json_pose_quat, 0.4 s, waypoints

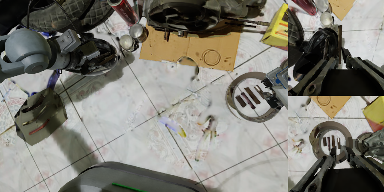R 401 -363 89, 14 13 -98, 69 -72 0, 24. L 421 212 144, 8 -12 -99, -79 -62 1, 12. Camera 334 -150 864, 0 24 -97, 14 -96 -24
{"right": {"position": [0.401, -0.363, 0.089], "rotation": [0.033, -0.924, -0.370, -0.087], "gripper": 0.024}, "left": {"position": [0.421, 0.212, 0.144], "rotation": [0.038, 0.897, -0.435, 0.064], "gripper": 0.012}}

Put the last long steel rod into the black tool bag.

{"right": {"rotation": [0.034, -0.924, -0.370, -0.088], "gripper": 0.023}, "left": {"position": [0.457, 0.289, 0.116], "rotation": [0.038, 0.844, -0.533, 0.058], "gripper": 0.000}}
